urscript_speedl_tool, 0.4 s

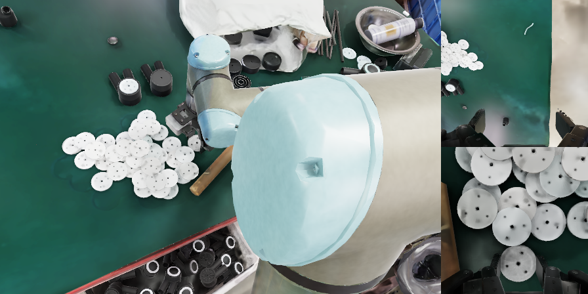R 46 769 457, 0 100 0, -68 0 73, 47. L -385 334 187, -14 86 49, -95 1 -30, 87. Camera 781, 12 86 50, 99 -14 0

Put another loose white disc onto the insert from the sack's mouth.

speedl(in_tool([-0.018, 0.028, -0.122, 0.00, 0.00, 0.00]), a=5) # right
rq_move(143) # right
speedl(in_tool([0.000, 0.000, 0.000, 0.00, 0.00, 0.00]), a=5) # left
rq_move(1) # left
